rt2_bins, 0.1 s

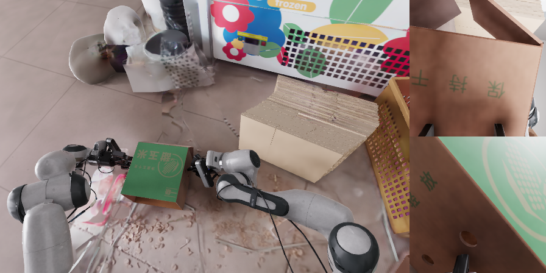R 536 -13 103, 9 81 -58, 69 37 62, 0. L 561 265 108, -10 -99 0, 14 -1 99, 55. Camera 154 -207 1097, 49 12 -87, 6 -99 -10

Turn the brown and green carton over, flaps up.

0 128 130 129 128 128 128 255 127 126 130 128 127 128 98
